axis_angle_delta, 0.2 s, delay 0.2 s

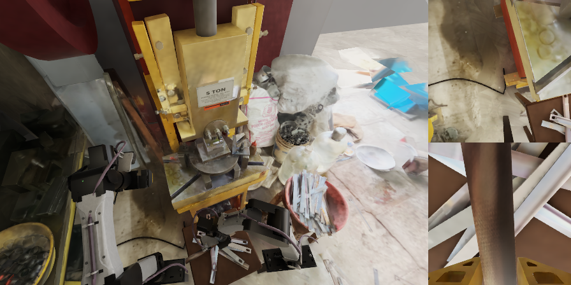R 112 -1 645, -2 -4 -100, 95 31 -3, 22. L 273 320 1023, 48 0 -88, 1 -100 1, 94. Camera -64 29 1603, 64 -4 -77, -9 -100 -3

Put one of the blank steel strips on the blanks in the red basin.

right position: 0.3 0.2 1.2; rotation: 0.82 -0.49 -0.28 1.8; gripper: 0.0
left position: 0.0 0.0 0.0
